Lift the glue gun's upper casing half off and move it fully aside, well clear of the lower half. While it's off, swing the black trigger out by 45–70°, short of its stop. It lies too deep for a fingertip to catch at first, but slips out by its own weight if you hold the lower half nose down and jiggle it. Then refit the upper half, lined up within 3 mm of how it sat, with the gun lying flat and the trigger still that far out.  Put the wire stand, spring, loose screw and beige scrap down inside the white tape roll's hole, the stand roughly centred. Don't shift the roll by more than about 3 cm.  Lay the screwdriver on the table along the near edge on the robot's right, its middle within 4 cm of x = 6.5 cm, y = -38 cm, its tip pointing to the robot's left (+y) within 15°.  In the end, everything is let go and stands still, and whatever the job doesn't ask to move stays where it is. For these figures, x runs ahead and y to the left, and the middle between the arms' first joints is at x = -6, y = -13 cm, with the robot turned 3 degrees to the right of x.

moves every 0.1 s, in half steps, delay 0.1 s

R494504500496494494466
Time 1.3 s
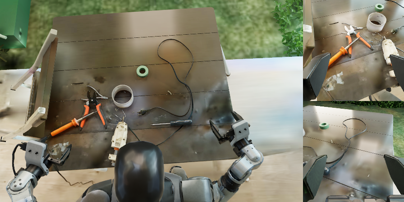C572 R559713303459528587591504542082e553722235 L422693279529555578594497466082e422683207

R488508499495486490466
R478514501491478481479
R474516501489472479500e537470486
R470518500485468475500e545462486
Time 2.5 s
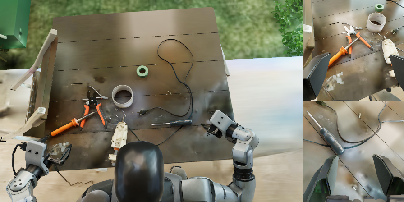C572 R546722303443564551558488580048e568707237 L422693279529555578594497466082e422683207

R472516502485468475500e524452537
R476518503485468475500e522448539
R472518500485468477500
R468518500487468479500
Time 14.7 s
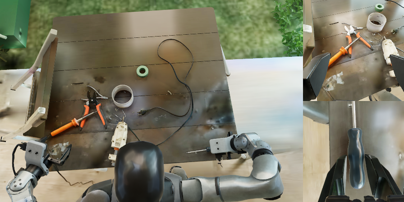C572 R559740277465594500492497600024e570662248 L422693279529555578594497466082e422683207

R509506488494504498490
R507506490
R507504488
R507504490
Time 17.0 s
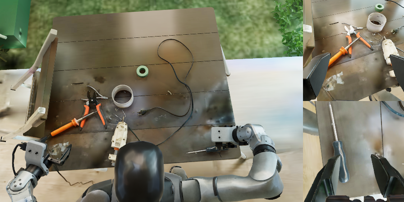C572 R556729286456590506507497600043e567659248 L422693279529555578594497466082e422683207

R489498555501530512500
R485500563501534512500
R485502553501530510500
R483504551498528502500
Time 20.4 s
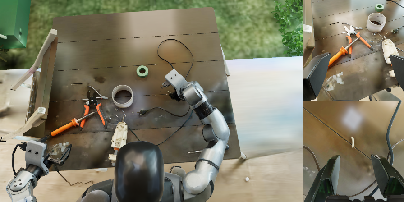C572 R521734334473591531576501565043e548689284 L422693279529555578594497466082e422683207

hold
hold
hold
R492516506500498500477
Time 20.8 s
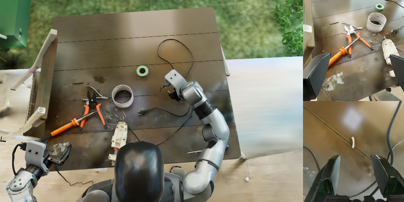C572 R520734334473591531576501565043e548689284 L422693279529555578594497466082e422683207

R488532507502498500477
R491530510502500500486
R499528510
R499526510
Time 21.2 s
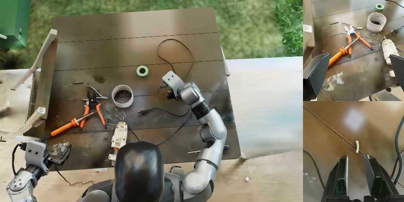C572 R518738335471591530575502566020e546691284 L422693279529555578594497466082e422683207

R498528508
R502524508
R502522508
R504518504
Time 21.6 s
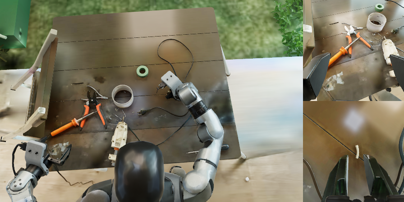C572 R517741337471591531575502566020e544693285 L422693279529555578594497466082e422683207

R502516504
R502518504
R502518504
R502512502
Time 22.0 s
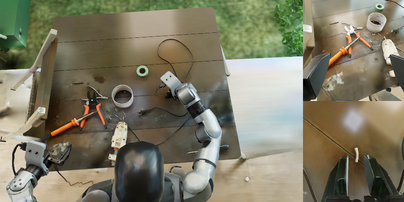C572 R516744337471591531576501566020e543694285 L422693279529555578594497466082e422683207

R504508500
R504506500
R504506498
R504506498
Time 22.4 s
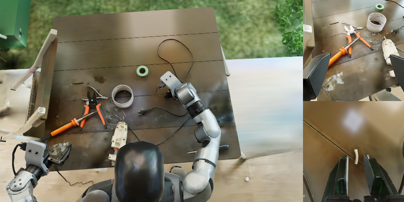C572 R516744338471590532576501565020e542694285 L422693279529555578594497466082e422683207

R504506498
R504506498
R504506498
R504506498
R504506496
R504506496
R504506496
R504506496
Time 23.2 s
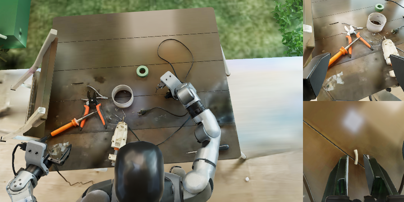C572 R516744338471590532575501566020e542694285 L422693279529555578594497466082e422683207

R504506496
R504506498498498498480
R504506496498498498480
R506506498500500496492
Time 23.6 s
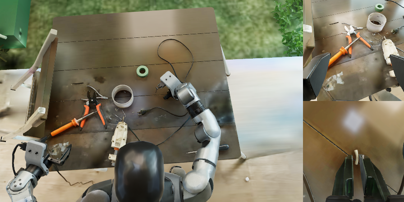C572 R516744338471590531575502566006e542694285 L422693279529555578594497466082e422683207

R506506498
R506506498
R506506496
R494490496
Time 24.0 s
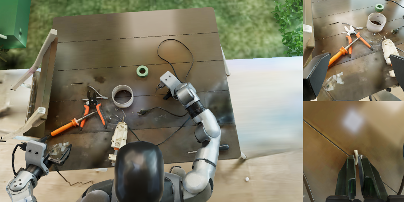C572 R516744338471590532575501566004e542694285 L422693279529555578594497466082e422683207

R484476495500502500497
R452458493504504504497
R422446492510506509497
R408452489509506511497
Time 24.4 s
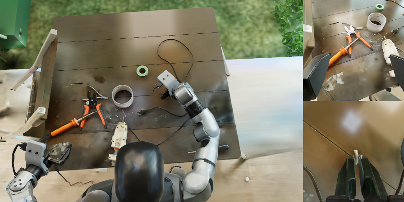C572 R511740338472590534576499565004e540694286 L422693279529555578594497466082e422683207

R414460489510506509497
R420468492510506509497
R448476495508504506497
R448478497508506506497
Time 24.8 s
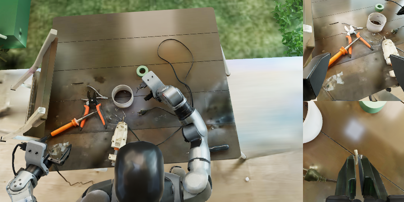C572 R496734336468586539578500562004e532696286 L422693279529555578594497466082e422683207

R440482497510506505497
R418482492510504507497
R450486499508506502497e468498498
R454486502508508502497e470494498
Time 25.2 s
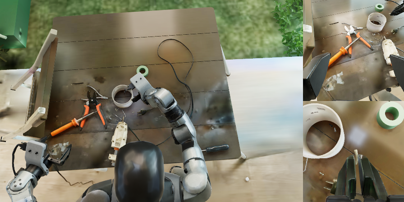C572 R484732334466583544580501560004e524698286 L422693279529555578594497466082e422683207

R444488495508506504497
R431488488508502506497
R448486497508502504497
R468490500506502502497
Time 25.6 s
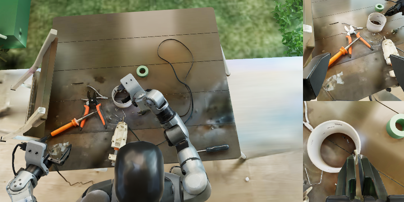C572 R475730333465580548582501558004e518698285 L422693279529555578594497466082e422683207

R474494501
R474494499506502500497
R474494499
R478494499506502502497e494494500
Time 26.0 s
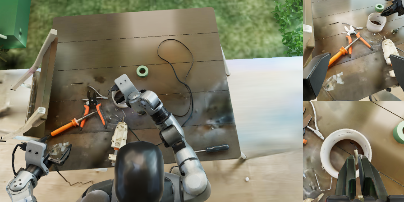C572 R470729333465579550582501557004e514697284 L422693279529555578594497466082e422683207

R484496501e498492502
R478496497
R476496495
R476496495504498500497
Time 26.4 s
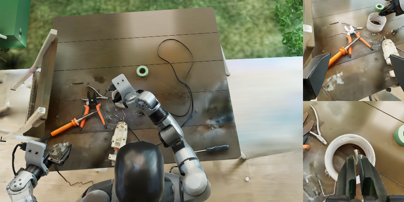C572 R468728334465578552584500555004e513696284 L422693279529555578594497466082e422683207

R482498495
R490496497
R496498498
R496498498
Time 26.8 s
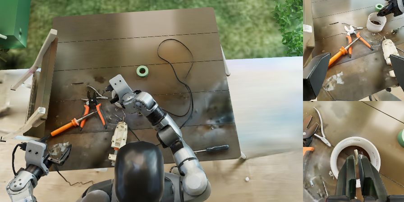C572 R466728333465577553584501555004e512696284 L422693279529555578594497466082e422683207

R496498496
R494498496
R494498496
R494500496
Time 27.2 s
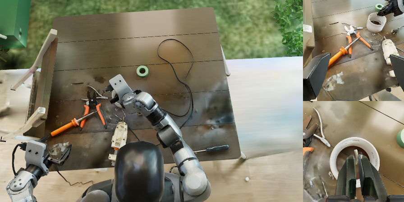C572 R466727333465577553584500555004e512696284 L422693279529555578594497466082e422683207

R496500496
R496500496
R496500496
R496500496
R496500496
R496502498
R496502498
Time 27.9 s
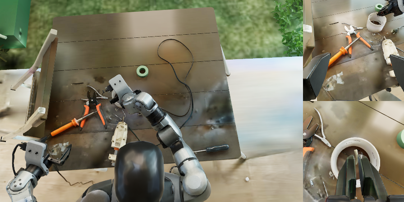C572 R466727333465577554583500555004e512696284 L422693279529555578594497466082e422683207

R498502498
hold
hold
R500514496
R502526492
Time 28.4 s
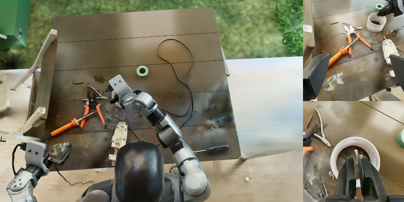C572 R466728333465577553583499555004e512696284 L422693279529555578594497466082e422683207

R498538498
R496538506500498500497
R497532510
R499532510
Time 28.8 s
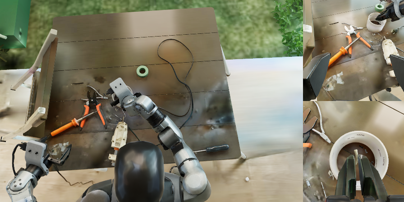C572 R465734332464577552583501556004e513699283 L422693279529555578594497466082e422683207

R497524512
R497524510
R495516510
R495512510
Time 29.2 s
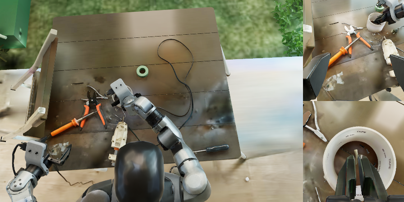C572 R465738333464578551583502556004e512699283 L422693279529555578594497466082e422683207

R497512510
R497512510
R498512508
R498506506
